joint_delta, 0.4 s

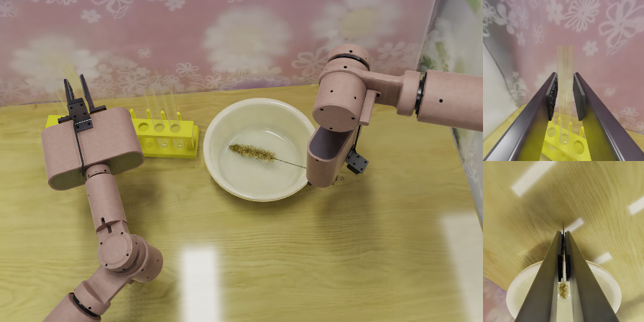R joints -6 93 -7 -65 -91 -87 14, 460 -153 92, -5 -7 -100, -81 59 0, 2. L joints -93 -95 138 -98 80 64 -73, 610 295 227, 96 26 -5, 26 -97 0, 19. Camera 66 49 951, 46 -4 -89, -8 -100 0

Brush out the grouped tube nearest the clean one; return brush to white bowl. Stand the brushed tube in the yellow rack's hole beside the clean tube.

R500500500500500500501498 L501512503539509497452487
